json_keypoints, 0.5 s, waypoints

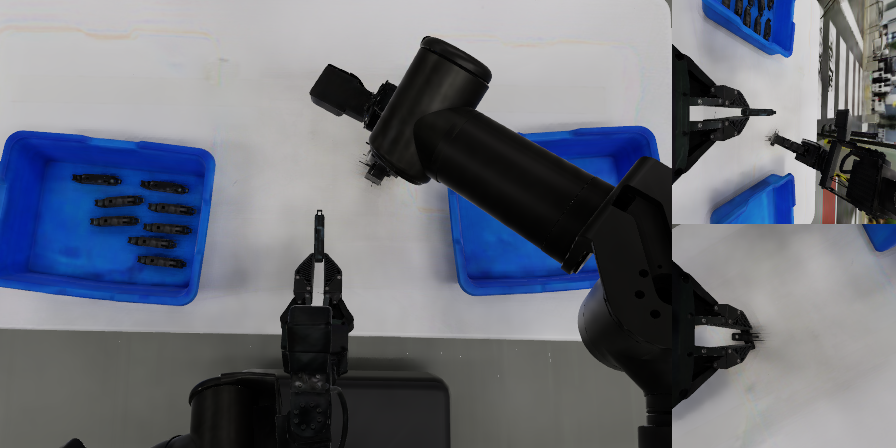R 517 -61 25, 2 7 -100, 87 -48 -2, 25. L 348 31 115, 79 0 -61, 1 -100 1, 13. Camera 300 8 851, 14 0 -99, 2 -100 0
{"right": {"points": [513.7, -69.9, 144.8, 496.9, -50.1, 25.5, 536.3, -71.9, 24.8]}, "left": {"points": [253.5, 31.2, 188.5, 348.3, 14.8, 114.9, 348.0, 47.9, 114.6]}}

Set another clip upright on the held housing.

{"right": {"points": [514.3, -68.5, 142.0, 498.0, -48.8, 22.7, 536.4, -70.0, 22.0]}, "left": {"points": [254.2, 31.2, 188.4, 349.0, 21.5, 114.9, 348.8, 41.5, 114.7]}}
